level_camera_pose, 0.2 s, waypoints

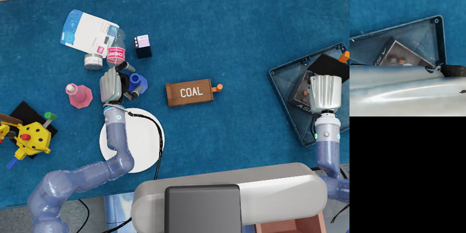R 411 1000 244, -5 97 25, -14 -26 96, 16, tips -32 87 128, -30 126 130, -28 83 92, -42 84 79, -72 97 92. L -123 1050 290, 78 53 35, -40 0 92, 49, tips 18 74 127, 16 143 128, 15 85 84, 29 85 71, 58 99 87. Camera 1121, 0 99 16, 100 0 0
R603750311495597525486474596016t500500500i500500500m500500500r500500500l500500500 L469763322578553535460500592049t500500500i500500500m500500500r500500500l500500500

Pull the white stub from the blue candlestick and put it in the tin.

R603752311494597525485474595000 L467761321578553534460500592055t500501500
